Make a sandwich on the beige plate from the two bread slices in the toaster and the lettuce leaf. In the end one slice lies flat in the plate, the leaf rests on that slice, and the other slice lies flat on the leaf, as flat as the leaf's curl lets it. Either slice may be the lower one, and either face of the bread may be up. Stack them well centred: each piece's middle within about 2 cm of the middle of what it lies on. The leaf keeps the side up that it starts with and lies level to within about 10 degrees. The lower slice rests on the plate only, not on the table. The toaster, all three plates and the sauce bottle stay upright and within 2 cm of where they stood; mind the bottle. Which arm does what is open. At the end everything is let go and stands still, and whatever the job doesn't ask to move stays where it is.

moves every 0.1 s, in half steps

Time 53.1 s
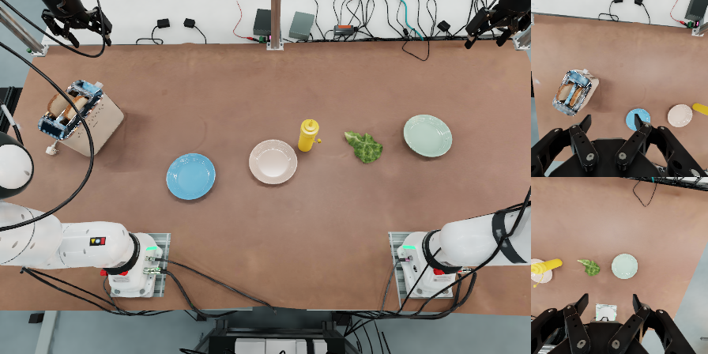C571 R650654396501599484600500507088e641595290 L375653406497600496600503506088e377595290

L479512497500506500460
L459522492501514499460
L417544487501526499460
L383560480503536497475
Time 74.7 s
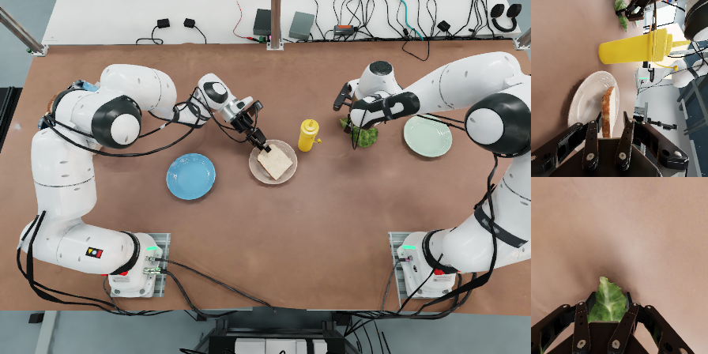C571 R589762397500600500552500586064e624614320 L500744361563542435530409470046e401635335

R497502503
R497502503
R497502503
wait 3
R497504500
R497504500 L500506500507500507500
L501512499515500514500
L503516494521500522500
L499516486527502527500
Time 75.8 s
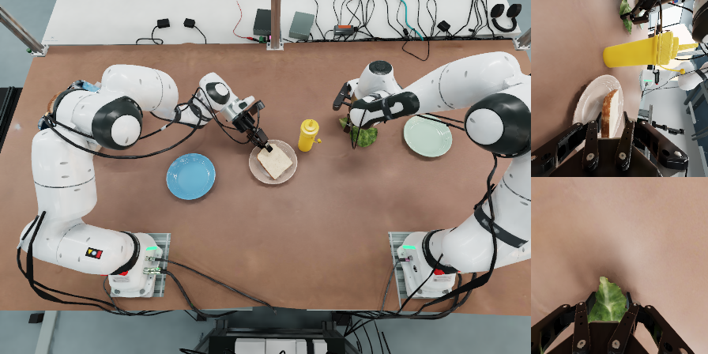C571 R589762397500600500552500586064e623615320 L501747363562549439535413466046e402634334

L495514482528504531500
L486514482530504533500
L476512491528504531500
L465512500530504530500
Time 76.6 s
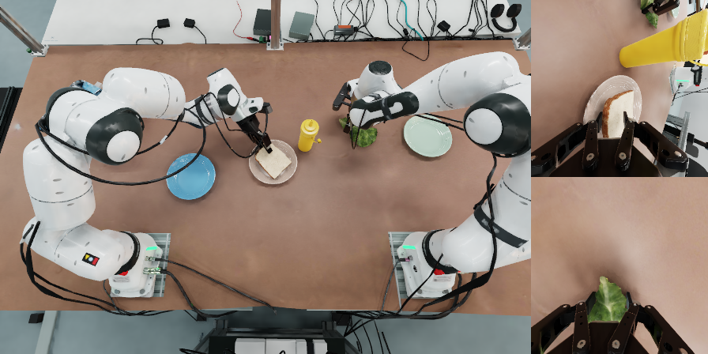C571 R589763397500600500552500586064e623615320 L498750366545577455555436446046e408624324

L449460524516502518500
L454462518512502514500
L463476504508502510500
L473490494505502507500
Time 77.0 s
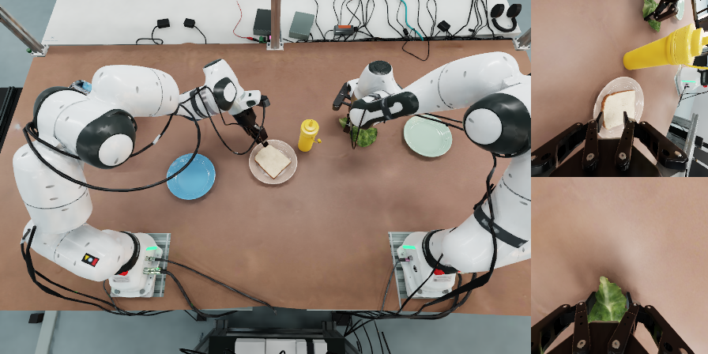C571 R589763397501600500552500586064e623615320 L495745370542581460558442443046e407620321

L478498491502504507500
L481502491502504507500
L483500492502504507500
L484500494502502504500
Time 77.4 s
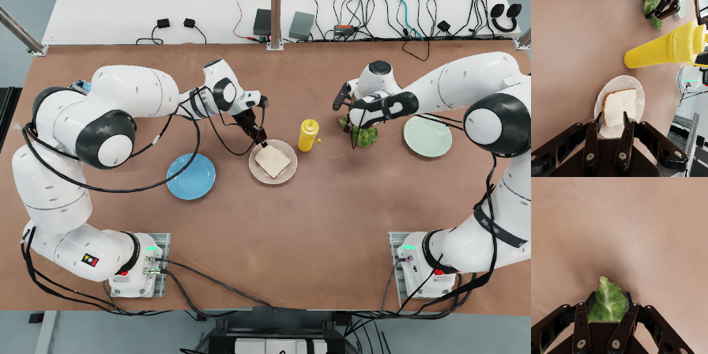C571 R589763397501600500552500586064e623615320 L494745369541582460558443442046e407619320

L487496494
L490494493
L493494496
L496496496
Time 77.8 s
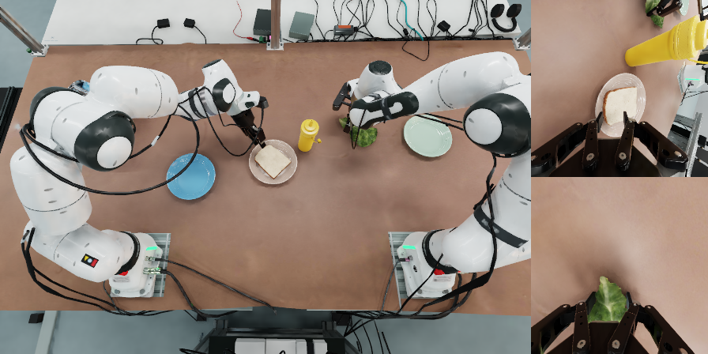C571 R589763397501600500552500586064e623615320 L492745369539583460559444442046e407618319

hold
hold
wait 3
R500474497 L488484508503500503500
R498448496 L472468513503498506500
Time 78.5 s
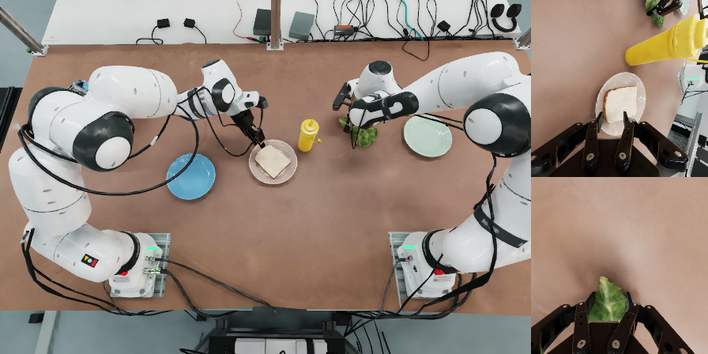C571 R589762397500600500552500586064e623614320 L491744369539583461559445441046e407617318

R498406493 L440438521508494512500
R499370486 L413412524511492515500
R493344466 L388396525512490516500
R489336447 L372392521514488518500
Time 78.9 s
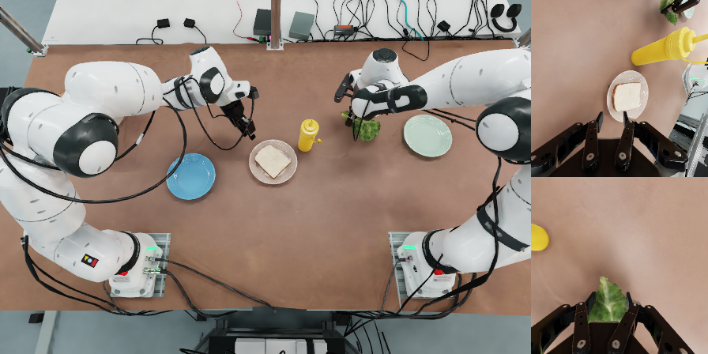C571 R587748398500600500552500586064e625609313 L480733374534588466564452440046e402610312

R479364399500502500490 L359402518512488516500
R472394358 L353416515511488515500
R468432324500504497490 L349434514509490514500
R465454308500508497490 L348446512508492512500
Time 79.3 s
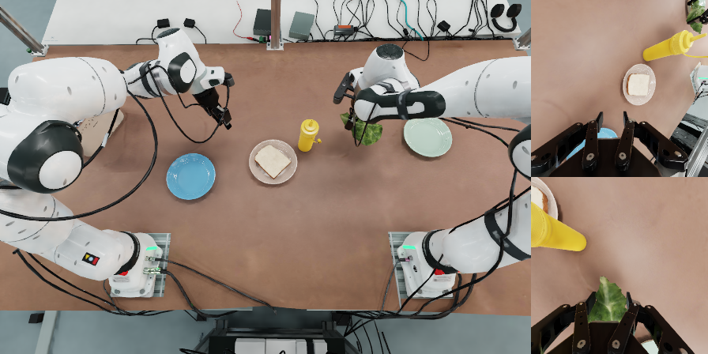C571 R580734382499600499551502586064e626599298 L457720378529592473571461441046e393601301

R464462302501510496490 L348452512506492511500
R466464306504510498490 L349454514508494510500
R463464315507510498490 L351454515509496508500
R462464322508510500490 L352452516509498508500
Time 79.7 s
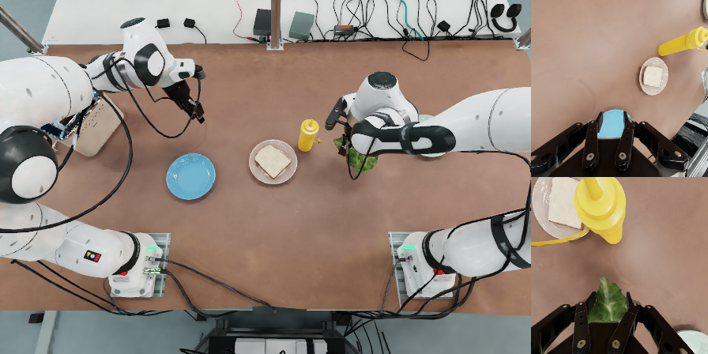C571 R571731354500600496553504585064e627594281 L433714381524594478576467444046e386597294

R450466332510512498490 L352450516509498508500
R439468341510512498490 L351450518509498508500
R419470361510512498490 L352450519509498508500
R404474377510512498490 L352450519509498508500
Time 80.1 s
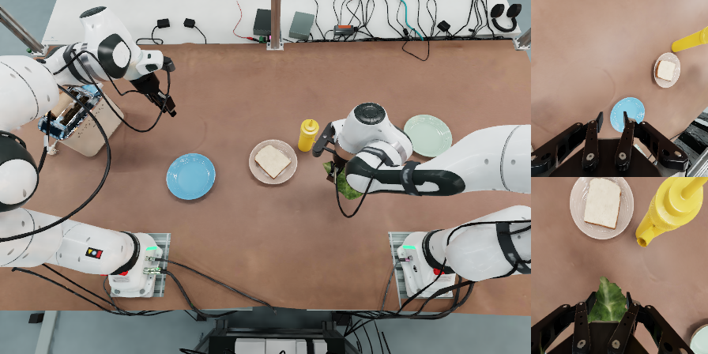C571 R557728330500600497555503583064e628592269 L410707384520596482580474445046e380594287

R383480412507514498490 L352450519509498508500
R364484441504514498490 L354450521509498508500
R345490483503514497490 L354450523509500508500
R334502516501512496490 L354448526510500509500
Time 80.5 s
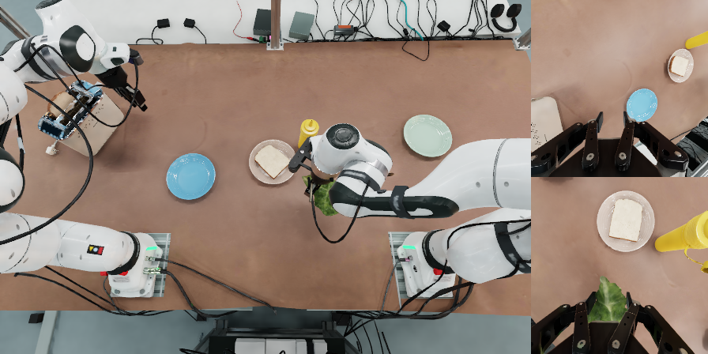C571 R537724319498600500560501580064e624593270 L386700386515598486582480447046e376593283

R333516556500512494490 L353448531510500509500
R335528582498512496490 L353448533509498511500
R354534615498512496490 L350452536508498510500
R372538640500510494490 L349458538508500510500
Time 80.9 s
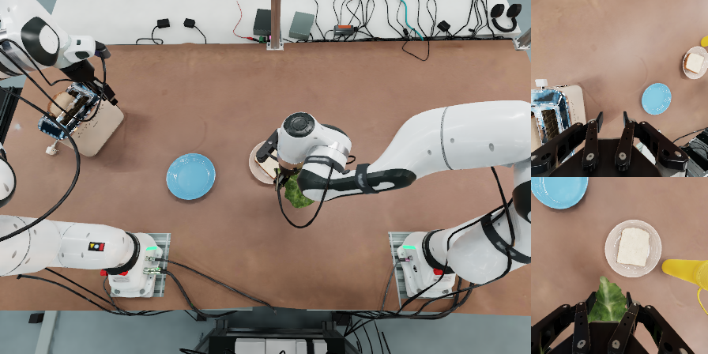C571 R514727329498600499563502578064e611601290 L363694389511599491585486449046e373593281

R399536657503510494490 L345468539508500510500
R417532665503510494490 L342478542506500511500
R435536654505508494490 L341492547505500510500
R443540643507506495490 L340502554503500511500
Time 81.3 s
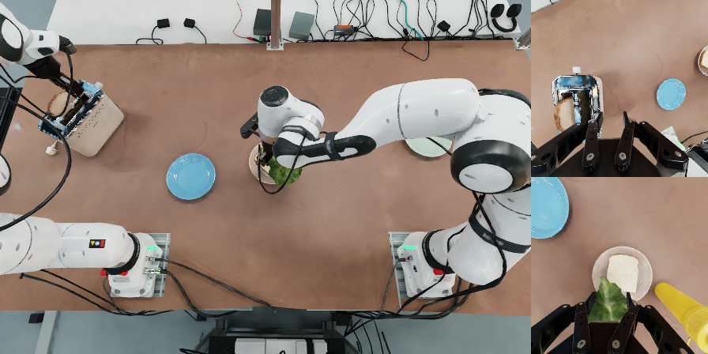C571 R502733351499600497566503575064e600614306 L340690391507600496587491451046e370593282

R456558614507502495490 L345512556503500511500
R464570589507500495490 L351520559503502511500
R474576561507500495490 L365522558503502511500
R482574543507500495490 L378522556505502510500
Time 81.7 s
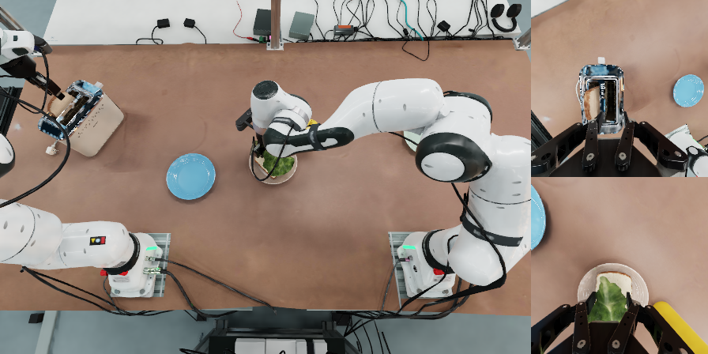C571 R498745361500600496567503574064e594626314 L319692394503600497588496453046e368595290

R487562532508498497490 L399520554503502508500
R488548527510498498490 L413516551505504507500
R491532524510498501490 L434512548504504504500
R491520524510500501490 L448510545506504503500
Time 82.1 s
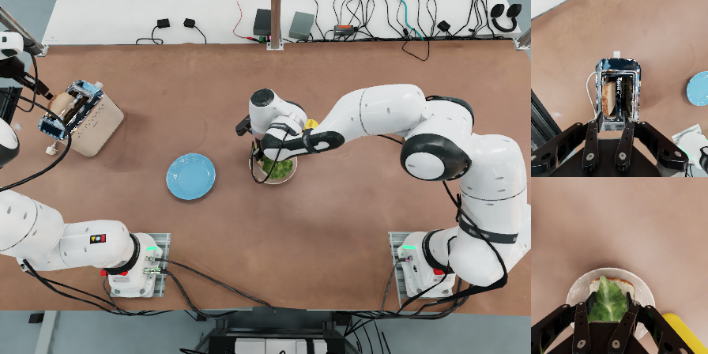C571 R497755362501600495567503574064e591632316 L307694396500600497588499453046e365598296

R494506524510500501490 L466506543504504501500
R494496524510500501490 L481504539
R494490524511500499490 L488504537506504500500
R494490524511500499490 L490504534504504498500
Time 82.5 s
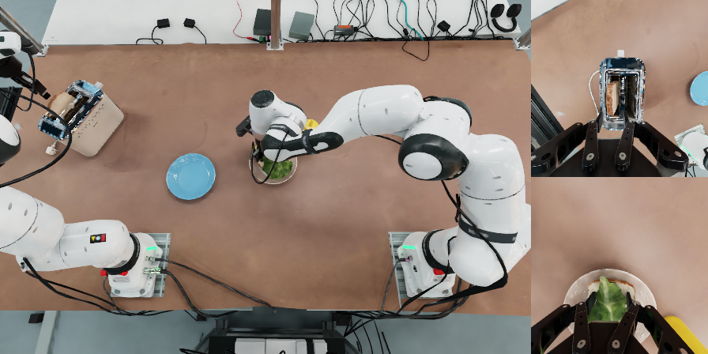C571 R497756362501600495567503574064e590633317 L305694396499600497589499453046e365598298

R495490523511500499490 L490504534504504498500
R495490523510500501490 L490504534
R495492517507502501490 L491504530
R498494511506502500490 L494506522
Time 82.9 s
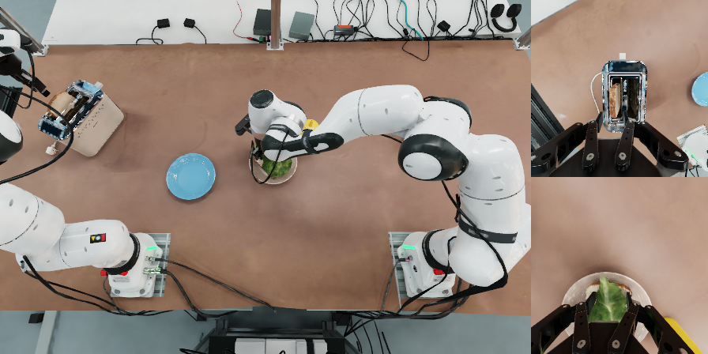C571 R497755365501600499566500575064e590633317 L304694399499600499588500452046e364599300

R499496504 L496504513
L500500506
L504496501
L504494498
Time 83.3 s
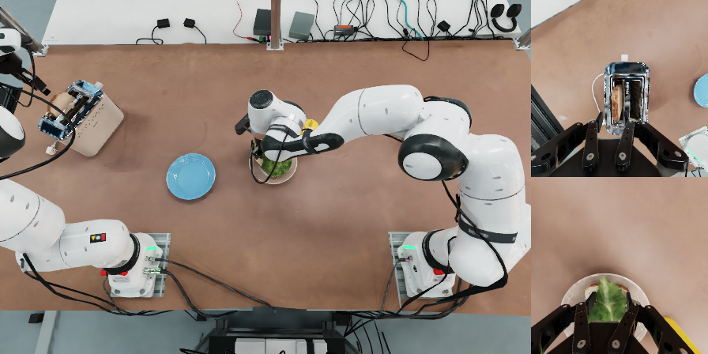C571 R497755365501600500567499575064e590633317 L303695401500600499588500452046e364600301

L504496496
L505496494
L505498494
L505498494
L505498494
L504498493
L504498493
R503500500499500501524 L505510494
